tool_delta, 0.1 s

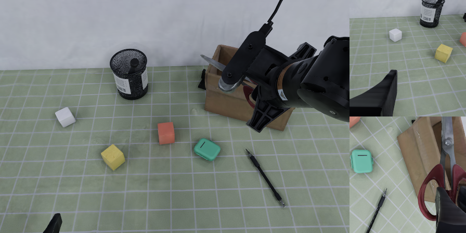R 144 368 336, -3 77 63, 58 -51 64, 16. L -238 438 146, 13 36 92, 99 0 -14, 100. Camera 573, -2 79 61, 100 2 0

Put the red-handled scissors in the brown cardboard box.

R499555509502491482496 L500500500
